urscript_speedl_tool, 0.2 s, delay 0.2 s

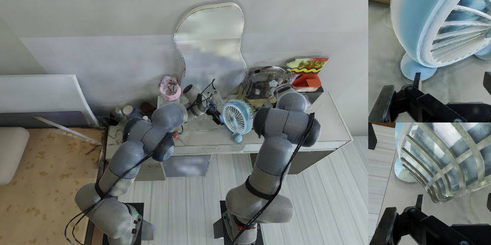R 411 1127 660, -70 71 4, -12 -18 98, 87. L 230 1135 690, 64 76 -12, 12 -25 -96, 87. Camera 1369, -1 86 51, 100 1 0

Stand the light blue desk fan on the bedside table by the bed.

speedl(in_tool([0.001, -0.002, 0.001, 0.02, -0.01, -0.01]), a=5) # right
rq_move(1) # right
speedl(in_tool([0.000, 0.005, 0.003, -0.02, 0.00, 0.00]), a=5) # left
rq_move(3) # left
